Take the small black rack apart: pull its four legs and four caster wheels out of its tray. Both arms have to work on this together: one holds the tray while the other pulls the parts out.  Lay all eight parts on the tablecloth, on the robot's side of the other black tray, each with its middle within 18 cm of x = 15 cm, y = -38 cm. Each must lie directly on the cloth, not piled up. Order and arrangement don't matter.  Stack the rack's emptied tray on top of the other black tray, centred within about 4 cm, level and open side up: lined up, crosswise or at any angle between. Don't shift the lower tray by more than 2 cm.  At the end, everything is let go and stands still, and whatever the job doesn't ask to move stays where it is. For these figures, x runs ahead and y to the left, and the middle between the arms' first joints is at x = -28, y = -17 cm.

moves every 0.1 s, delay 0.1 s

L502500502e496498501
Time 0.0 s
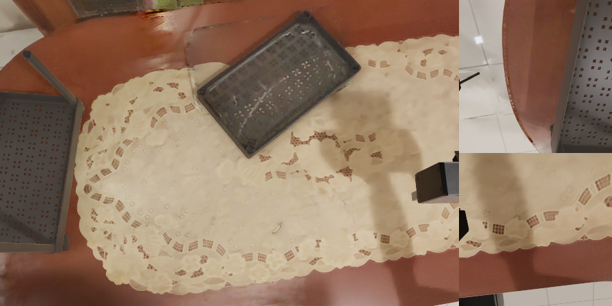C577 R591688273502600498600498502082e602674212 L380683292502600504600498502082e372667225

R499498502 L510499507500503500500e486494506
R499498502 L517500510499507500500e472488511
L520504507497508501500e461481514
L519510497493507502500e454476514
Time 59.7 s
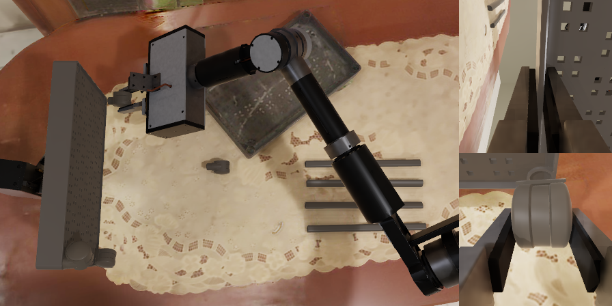C577 R458689313424564498499501600025e570655245 L449690275599499489498400499003e354674199

R504500500e498503496
R503500500e496503496
R503495500
R506491500
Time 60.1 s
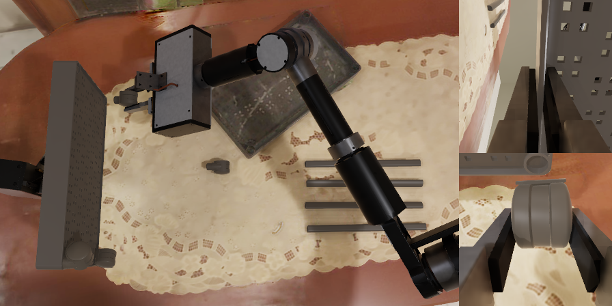C577 R460689313424565498499501600025e570656245 L449690275599499489498400499003e354674199

R504494500
R502498501
R500500500
hold
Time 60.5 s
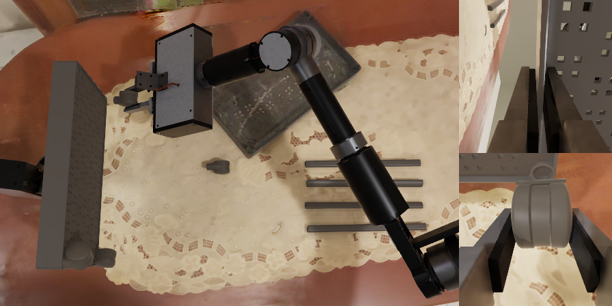C577 R460688313424564498498501600025e572657243 L449690275599499489498400499003e354674199

R504502496e503504496
R517508486500499499490e509513486
R534516473499497498490e516524474
R550522465499498496490e523531462
R566527460500499493490e528535451
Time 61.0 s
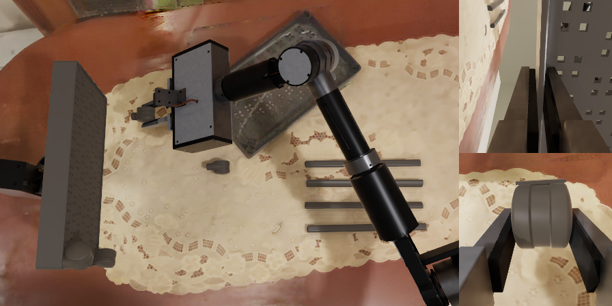C577 R473692303426567496495501600025e578664234 L449690275599499489498400499003e354674199

R577530458501501491490e530533445
R580529458501502490490e531529443
R574526462500503490490e527521449
R562520468500503491490e521514458
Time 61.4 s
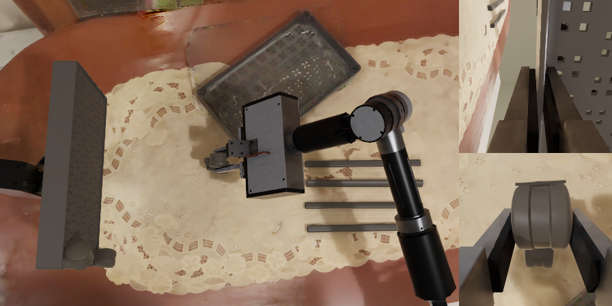C577 R506704286437577498497500600026e589675215 L449690275599499489498400499003e354674199

R539512480500502494490e513507475
R515504492e505502491
R503501498
hold
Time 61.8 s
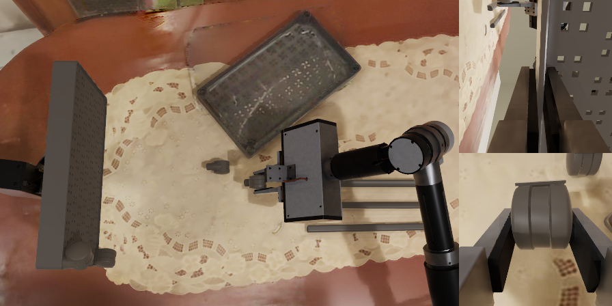C577 R516707281441581499499500600026e593678206 L449690275599499489498400499003e354674199

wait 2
R500506500
R500512500
R500513500
R500512500
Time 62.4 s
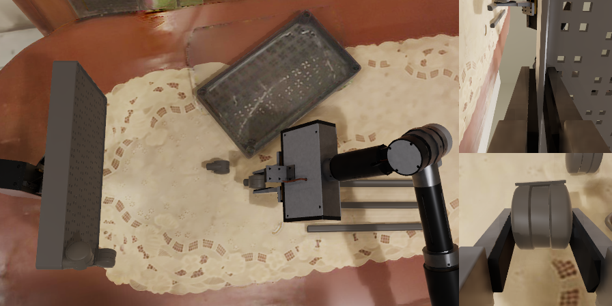C577 R516710281440580499499500600026e594679205 L449690275599499489498400499003e354674199

R500511499
R500510499
R500508500
R500504500499500500518
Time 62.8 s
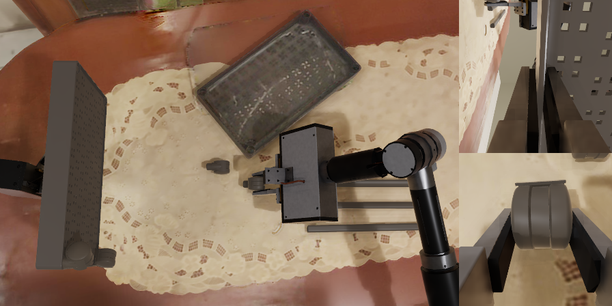C577 R516713281441580499499500600026e594679203 L449690275599499489498400499003e354674199

R500501500499500500518
R500500500500500500509
hold
hold
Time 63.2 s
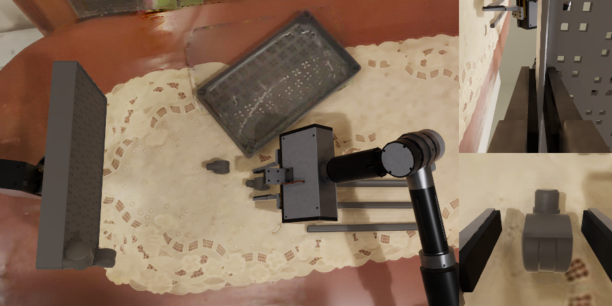C577 R516715281441580499499501600044e594679203 L449690275599499489498400499003e354674199

hold
R500495500
R500489500
R500487500500500500523
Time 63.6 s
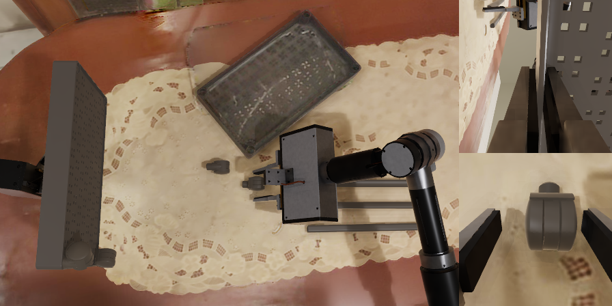C577 R516714280441581498499501600044e594679204 L449690275599499489498400499003e354674199

R500486501500500500523
R500486501500500500505
R500488501
R500494500
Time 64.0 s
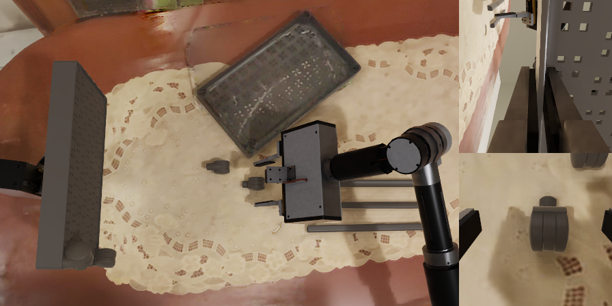C577 R516709281441581498499501600067e594678205 L449690275599499489498400499003e354674199

hold
hold
hold
R490492498e494500501
R463472490500500503500e479501505
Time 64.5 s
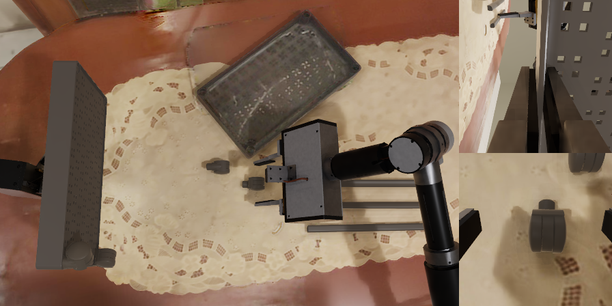C577 R516707280441581498499501600067e592678206 L449690275599499489498400499003e354674199

R432447479501499507500e461500507
R415427466501499509500e447498509
R412413456501499510500e438494509
R420409450501499511500e437490508
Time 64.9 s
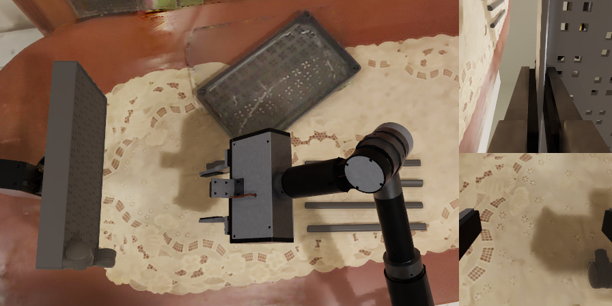C577 R483678267432574498499502600067e573677209 L449690275599499489498400499003e354674199

R433413448501500511500e442487505
R453429454501500509500e454488502
R473456470501499506500e471491501
R490483489e488496501
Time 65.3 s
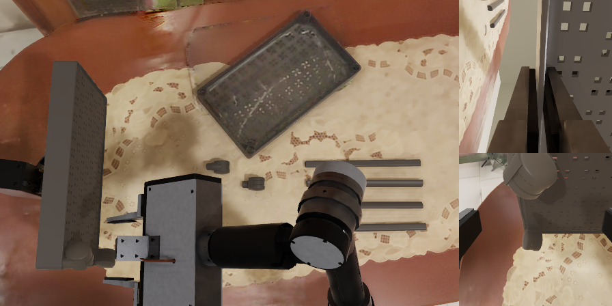C577 R464650249424565499499501600067e555673211 L449690275599499489498400499003e354674199

R498497498
hold
hold
hold
R496504501500500500488
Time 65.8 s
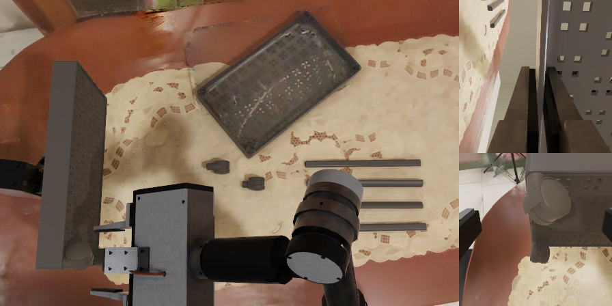C577 R462648248423564498498500600067e552672211 L449690275599499489498400499003e354674199

R491508502500500500488
R490509501500500500495e511501507
R490509501e514501510
R492511502
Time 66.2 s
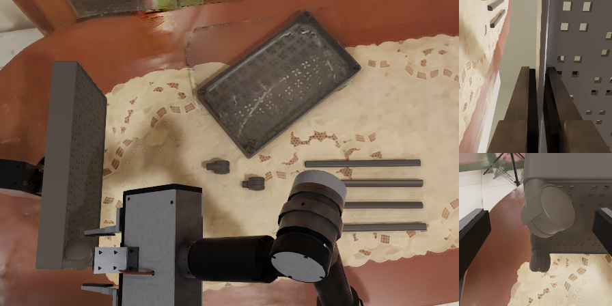C577 R458650248423563499499500600056e554673211 L449690275599499489498400499003e354674199

R491509501
R492508501
R493507501e510499509
R493506500e512499512
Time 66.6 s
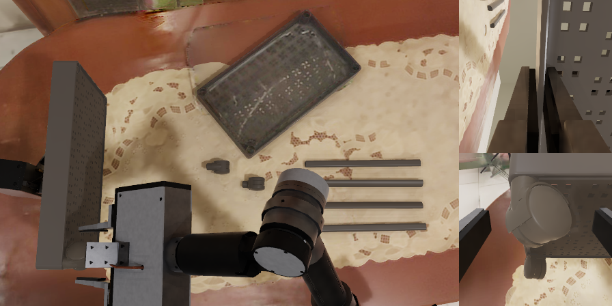C577 R454654248423563498498501600056e556673212 L449690275599499489498400499003e354674199

R498505502500500499460
R500501500500500499460
R500500500500500500466
R500500500500500500466
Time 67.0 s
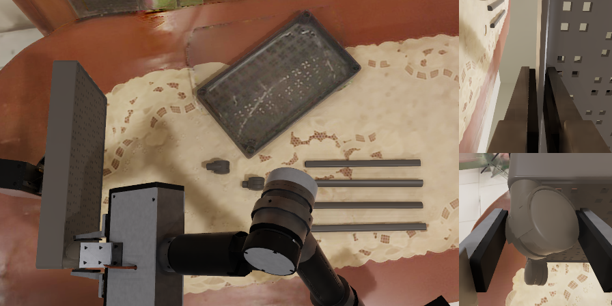C577 R454655249423564499499501600036e558673214 L449690275599499489498400499003e354674199

R500500500500500500466
R503500500
R506500500
R507500500
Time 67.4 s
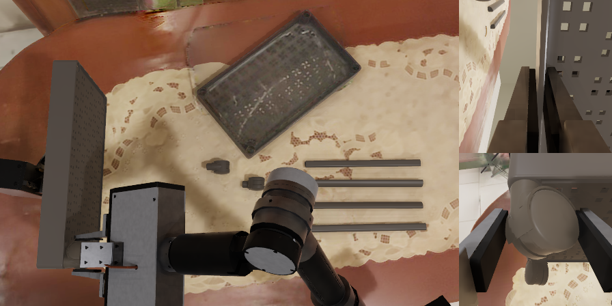C577 R454655249423564499499501600036e559673215 L449691276599499490499400499003e354674199

R506500500e512500507
R505500500e513499508
R506501501
R505500501
